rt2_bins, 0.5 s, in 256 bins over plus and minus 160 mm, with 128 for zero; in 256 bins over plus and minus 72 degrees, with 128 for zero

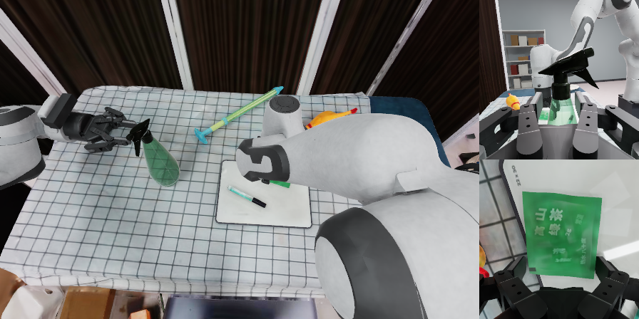R 589 -86 16, 0 0 -100, -97 26 0, 85. L 556 305 242, -11 -99 5, -99 11 -2, 41. Camera 183 -8 792, 49 3 -87, 6 -100 0

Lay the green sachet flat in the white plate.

0 128 128 128 128 128 128 0 128 136 128 128 128 128 131
